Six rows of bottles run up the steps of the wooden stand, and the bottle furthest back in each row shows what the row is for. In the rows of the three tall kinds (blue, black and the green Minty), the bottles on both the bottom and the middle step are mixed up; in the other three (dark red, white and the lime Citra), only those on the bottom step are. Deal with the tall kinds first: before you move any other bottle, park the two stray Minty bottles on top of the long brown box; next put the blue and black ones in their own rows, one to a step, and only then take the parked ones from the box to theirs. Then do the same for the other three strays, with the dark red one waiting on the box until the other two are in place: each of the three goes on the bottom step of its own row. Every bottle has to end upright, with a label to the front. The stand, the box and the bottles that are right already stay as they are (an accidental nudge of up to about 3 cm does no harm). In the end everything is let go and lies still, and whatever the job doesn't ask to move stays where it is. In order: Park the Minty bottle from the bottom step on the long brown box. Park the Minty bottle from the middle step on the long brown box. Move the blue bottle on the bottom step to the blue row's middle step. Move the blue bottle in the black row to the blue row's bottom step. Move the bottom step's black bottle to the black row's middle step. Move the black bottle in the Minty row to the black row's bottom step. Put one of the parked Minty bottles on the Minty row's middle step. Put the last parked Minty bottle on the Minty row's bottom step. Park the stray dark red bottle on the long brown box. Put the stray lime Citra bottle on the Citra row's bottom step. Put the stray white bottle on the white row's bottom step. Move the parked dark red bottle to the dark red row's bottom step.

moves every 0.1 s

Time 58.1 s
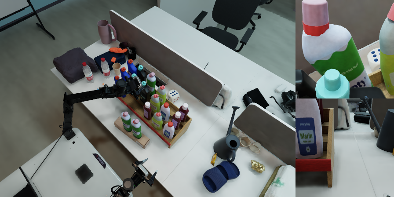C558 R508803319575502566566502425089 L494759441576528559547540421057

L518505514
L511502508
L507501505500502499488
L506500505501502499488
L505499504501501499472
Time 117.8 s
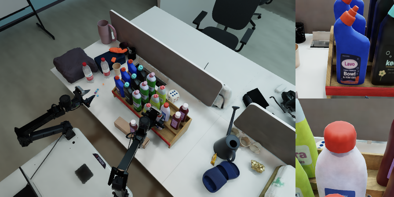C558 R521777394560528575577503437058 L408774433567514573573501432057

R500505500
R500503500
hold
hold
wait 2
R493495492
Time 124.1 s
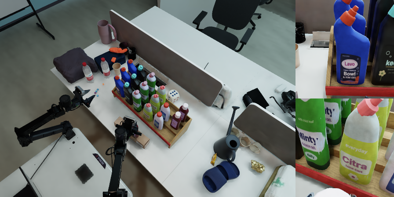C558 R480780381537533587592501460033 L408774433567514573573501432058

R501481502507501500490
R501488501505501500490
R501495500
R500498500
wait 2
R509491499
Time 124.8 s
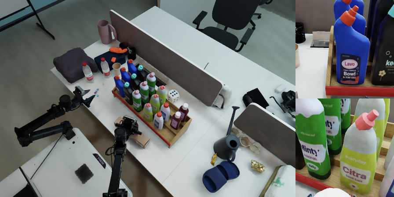C558 R480777382538529588591503460033 L408774433567514573573501432058

R517485497
R527484495
R530489494
R532497493497499500490
R531499493497498500490
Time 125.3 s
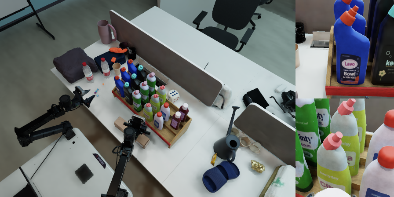C558 R495769379540528587590504457033 L408774433567514573573501432058

R531499494498497500490
R531499496499496499490
R531500497498496499490
R531501498498496500490
R531500498498497500490
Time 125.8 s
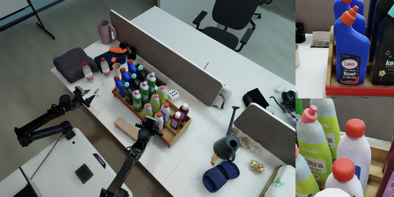C558 R513767376540528587590503457033 L408774433567514573573501432058

R531502498498497500490
R531505499497498500490
R532506500497498500490
R531509503498501500490
R528510505499502501490
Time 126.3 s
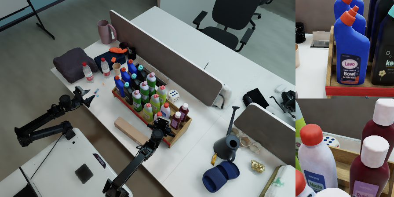C558 R530769375544530585589501454033 L408774433567514573573501432058

R518508505500501501490
R511509505502501500490
R508511505502501500490
R508514505502501501490
R507517503501501502490
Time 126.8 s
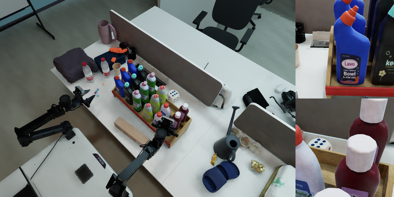C558 R536773377547528584587502451033 L408774433567514573573501432058

R504512501
R501510501
R499509501500499501490
R499512501
R499514501
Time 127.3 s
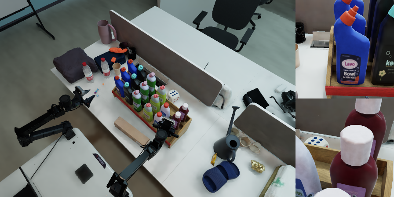C558 R537776377548528583586502449033 L408774433567514573573501432058

R498513501
R499510500499500502525
R500506500499500501525
R500506499499500501521
R498521497495499505500
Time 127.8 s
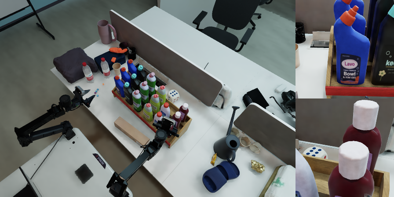C558 R538772378550521584586501449057 L408774433567514573573501432058

R497528497493499506500
R496528498493499507500
R496528498493499507500
R497529498492499507500
R497524498493499506500
R498516499496499503500
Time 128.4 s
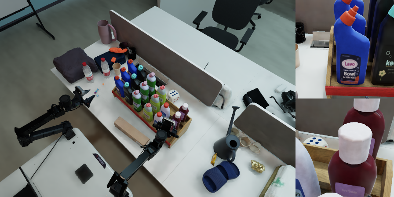C558 R537777377549527583586503449057 L408774433567514573573501432058

R499508500
R500503500
hold
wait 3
R495496491
R490491482
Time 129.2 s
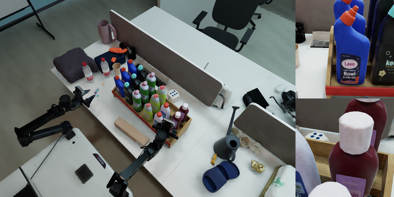C558 R536778375548529583586503449057 L408774433567514573573501432058

R486486475
R485485473
R485488473
R485490473
R490495483
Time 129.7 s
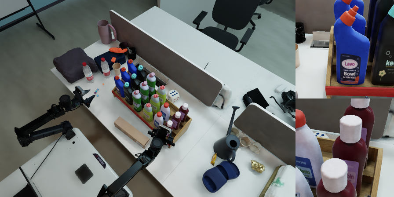C558 R530771363548527583586503449057 L408774433567514573573501432058

R491496486498500501500
R490496485
R490494483
R494497489
R495499492
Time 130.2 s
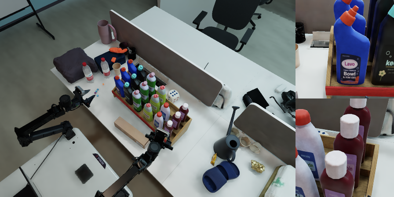C558 R526768357548528583586503449057 L408774433567514573573501432058

R494499492
R494498492
R496498493
R496499493
R496499493
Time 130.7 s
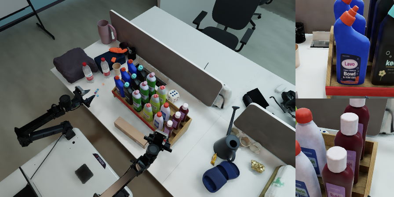C558 R524766354548528583586503449057 L408774433567514573573501432058

R495498493
R497500495
R498501498
R499502500
R499502500
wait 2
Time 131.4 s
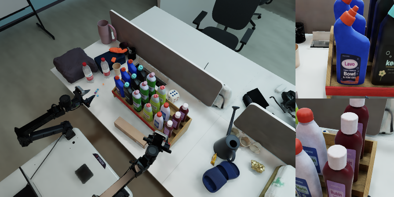C558 R523766352548528583586503449057 L408774433567514573573501432058

hold
hold
hold
hold
hold
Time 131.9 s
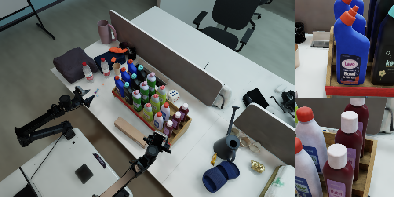C558 R523766352548529583586503449057 L408774433567514573573501432058

hold
hold
hold
hold
hold
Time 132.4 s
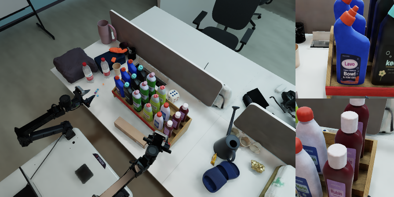C558 R523766352548529583586503449057 L408774433567514573573501432058

hold
hold
hold
hold
hold
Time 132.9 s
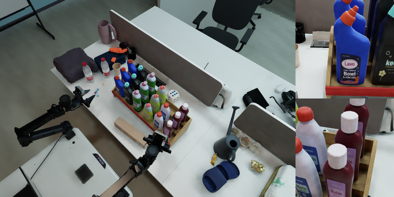C558 R523766352548529583586503449057 L408774433567514573573501432058

done
